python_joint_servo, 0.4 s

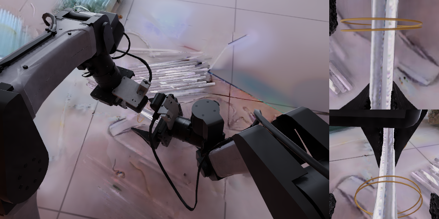R joints 21 116 32 65 -40 -11, 349 28 54, 45 85 -26, 88 -47 -1, 94. L joints -14 126 104 -72 14 107, 384 81 58, -14 -21 -97, -86 52 1, 14. Camera 122 -7 581, 42 -3 -91, -3 -100 2
right.servo_j([0.361, 2.018, 0.561, 1.126, -0.706, -0.199])
right.gripper.move(0.094)
left.servo_j([-0.248, 2.207, 1.815, -1.261, 0.244, 1.864])
left.gripper.move(0.014)

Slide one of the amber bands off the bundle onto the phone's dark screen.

right.servo_j([0.362, 2.021, 0.589, 1.099, -0.692, -0.192])
left.gripper.move(0.012)
